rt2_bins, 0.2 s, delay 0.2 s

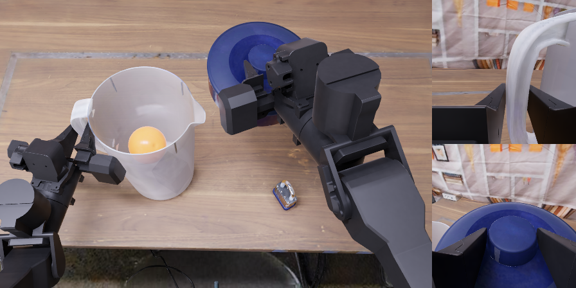R 491 -68 344, 88 37 -30, 38 -92 -3, 46. L 476 228 189, 98 -21 -3, -21 -97 10, 15. Camera 152 1 794, 43 0 -90, 0 -100 0

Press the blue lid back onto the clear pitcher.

0 115 171 128 130 125 154 250 128 128 128 128 128 128 255
